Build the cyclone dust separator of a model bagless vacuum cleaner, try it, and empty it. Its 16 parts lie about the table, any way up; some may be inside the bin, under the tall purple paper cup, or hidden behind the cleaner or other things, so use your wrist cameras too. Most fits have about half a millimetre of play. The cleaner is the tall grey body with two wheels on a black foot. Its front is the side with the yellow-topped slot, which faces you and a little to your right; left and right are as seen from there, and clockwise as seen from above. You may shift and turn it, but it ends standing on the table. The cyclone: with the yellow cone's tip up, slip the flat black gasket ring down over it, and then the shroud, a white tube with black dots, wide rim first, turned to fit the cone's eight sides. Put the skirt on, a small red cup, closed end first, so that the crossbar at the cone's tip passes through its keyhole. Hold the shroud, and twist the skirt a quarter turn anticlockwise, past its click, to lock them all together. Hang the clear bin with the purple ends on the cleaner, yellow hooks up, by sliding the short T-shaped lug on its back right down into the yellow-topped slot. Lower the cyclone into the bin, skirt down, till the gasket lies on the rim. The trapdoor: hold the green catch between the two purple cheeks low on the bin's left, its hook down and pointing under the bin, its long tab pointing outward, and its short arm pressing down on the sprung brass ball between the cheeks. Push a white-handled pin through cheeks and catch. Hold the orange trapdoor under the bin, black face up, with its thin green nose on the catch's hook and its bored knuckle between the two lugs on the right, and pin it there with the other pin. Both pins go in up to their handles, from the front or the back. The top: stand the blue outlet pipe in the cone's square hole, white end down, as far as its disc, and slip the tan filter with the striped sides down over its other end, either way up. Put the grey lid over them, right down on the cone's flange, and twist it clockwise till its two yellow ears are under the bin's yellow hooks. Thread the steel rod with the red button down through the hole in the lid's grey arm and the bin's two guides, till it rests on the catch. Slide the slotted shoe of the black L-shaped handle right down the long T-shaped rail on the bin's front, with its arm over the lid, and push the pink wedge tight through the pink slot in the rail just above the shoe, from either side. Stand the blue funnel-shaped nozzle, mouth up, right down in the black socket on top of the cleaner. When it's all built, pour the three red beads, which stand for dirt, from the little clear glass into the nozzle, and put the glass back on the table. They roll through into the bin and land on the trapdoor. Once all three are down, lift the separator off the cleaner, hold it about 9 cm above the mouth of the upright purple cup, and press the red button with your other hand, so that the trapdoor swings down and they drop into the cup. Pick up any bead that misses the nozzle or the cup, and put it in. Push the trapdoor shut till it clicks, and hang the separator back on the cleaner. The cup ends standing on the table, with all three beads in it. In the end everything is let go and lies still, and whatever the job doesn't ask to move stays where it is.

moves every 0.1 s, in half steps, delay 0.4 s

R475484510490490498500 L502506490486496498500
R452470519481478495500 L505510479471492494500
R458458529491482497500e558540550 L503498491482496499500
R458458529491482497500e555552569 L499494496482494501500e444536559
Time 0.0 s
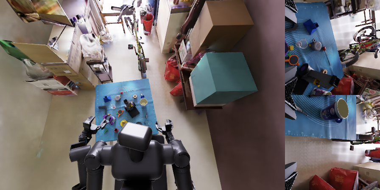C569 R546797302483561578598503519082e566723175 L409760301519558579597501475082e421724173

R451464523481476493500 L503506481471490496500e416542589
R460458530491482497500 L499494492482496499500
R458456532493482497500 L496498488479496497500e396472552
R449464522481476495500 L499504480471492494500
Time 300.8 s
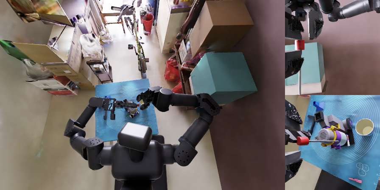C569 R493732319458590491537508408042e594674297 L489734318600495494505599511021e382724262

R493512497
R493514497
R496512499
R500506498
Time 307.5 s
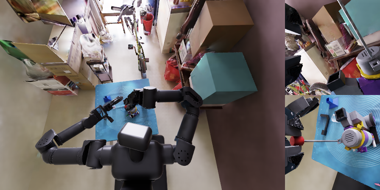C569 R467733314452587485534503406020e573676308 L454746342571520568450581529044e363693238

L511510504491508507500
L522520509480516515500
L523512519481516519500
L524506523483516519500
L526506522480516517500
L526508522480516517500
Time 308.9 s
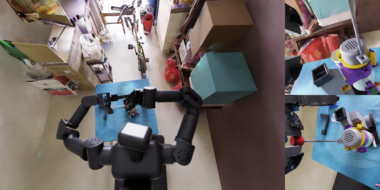C569 R466734314452587485534503406020e573677308 L466758347572562531432571515044e376715261

L509506505493504507500
L507506505493504505500
L507506503493506505500
L507506503493506505500
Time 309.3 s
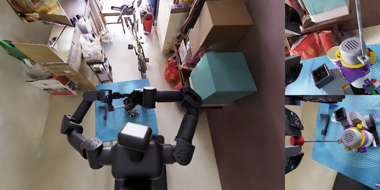C569 R466734314452587485534503406020e573677308 L468759348570567524429569514044e381715269

L507504503495504505500
L503502504
hold
hold
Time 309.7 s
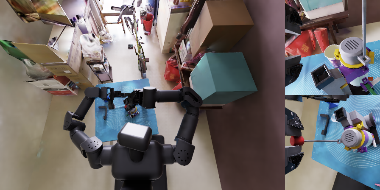C569 R466734314452587485534503406020e573677308 L470760349568571518427567513044e384715275

hold
hold
R502502500
R502506500498498500490
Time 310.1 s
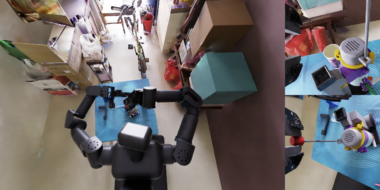C569 R466734314452587485534503406020e573677308 L470761349567573516426566513044e386714277

R502508500
R502510500
R502508500
R502508502
R502508502
R502508500
R502506500
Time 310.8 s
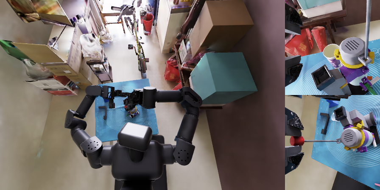C569 R466735314452586484535502406020e573677308 L470761349567573516426566513044e386714277

hold
hold
hold
hold
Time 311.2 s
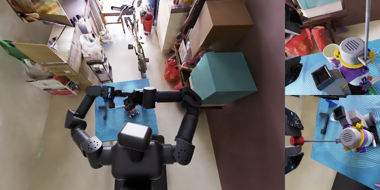C569 R466737314452586484535502406020e573678308 L470761349567573516426566513044e386714277

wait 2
R500502500500496500490
R500506500500494500490
R502516502
R502522502
R502526500
R500524500
